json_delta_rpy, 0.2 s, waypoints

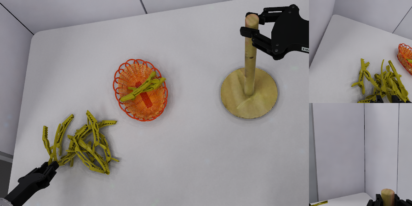R 466 -42 322, 39 92 -9, 92 -39 0, 22. L 280 429 77, 72 -27 -64, -2 -93 38, 23. Camera 144 -12 863, 33 22 -92, 2 -97 -22

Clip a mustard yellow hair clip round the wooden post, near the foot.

{"right": {"position": {"x": 0.9, "y": -4.4, "z": 0.0}, "rotation": {"roll": 0.0, "pitch": 0.0, "yaw": -0.5}, "grip": 0.00}, "left": {"position": {"x": -1.8, "y": -0.4, "z": 10.4}, "rotation": {"roll": 0.0, "pitch": 0.5, "yaw": -0.1}, "grip": 0.15}}
